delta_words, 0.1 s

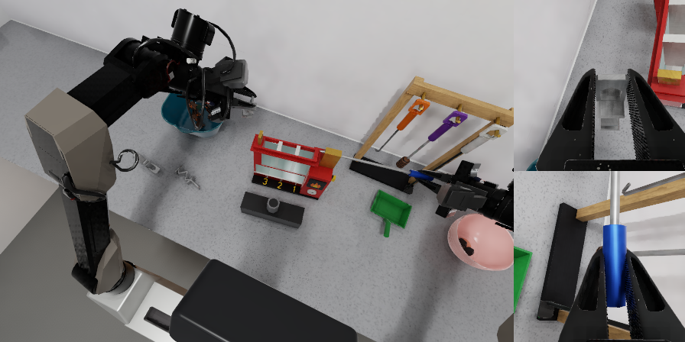R 388 519 230, -51 54 67, 20 -68 70, 15. L -14 427 375, 79 59 17, -7 36 -93, 22. Camera 727, 0 91 42, 100 0 0

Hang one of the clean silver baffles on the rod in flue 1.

R close 15 L right 33 up 4 near 13 tipnear 3 cw 3 tipright 5 close 22
